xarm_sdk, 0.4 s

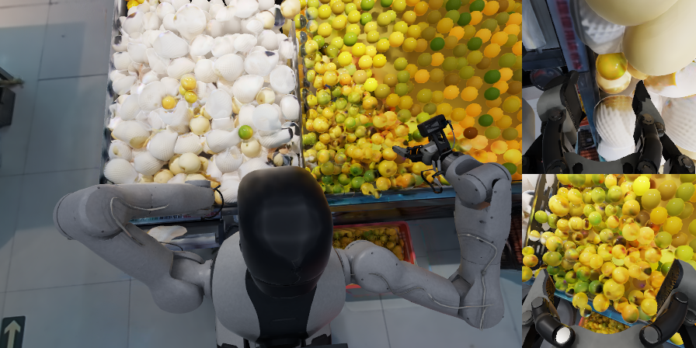R 356 -451 322, 77 29 -57, 37 -93 2, 121. L 280 225 81, 21 8 -97, 98 -4 21, 56. Camera 22 31 1172, 29 -2 -96, -9 -100 -1
right.set_servo_cartesian([356.3, -451.4, 321.8, 177.8, -55.4, 23.2])
right.set_gripper_position(850)
left.set_servo_cartesian([280.4, 225.2, 80.9, 168.1, -5.2, 88.8])
left.set_gripper_position(392)

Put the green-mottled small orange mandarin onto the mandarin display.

left.set_servo_cartesian([286.4, 227.1, 43.4, 162.4, -7.7, 89.2])
left.set_gripper_position(397)
